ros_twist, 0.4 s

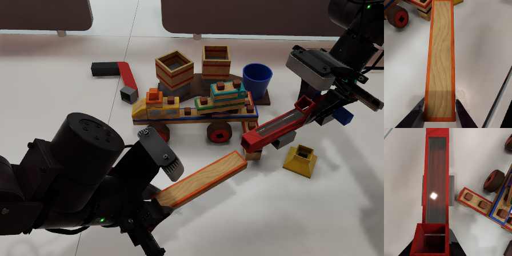R 324 -164 141, -28 45 -85, 85 53 0, 24. L 164 75 112, 39 -58 -71, -83 -56 0, 31. Camera -74 40 533, 68 -2 -74, 0 -100 2

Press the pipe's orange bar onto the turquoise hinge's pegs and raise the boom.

right_twist: {linear: {x: -0.018, y: 0.027, z: -0.003}, angular: {x: 0.01, y: 0.00, z: 0.07}}
right_gripper: {position: 0.000}
left_twist: {linear: {x: 0.000, y: 0.000, z: 0.000}, angular: {x: 0.00, y: 0.00, z: 0.00}}
left_gripper: {position: 0.000}
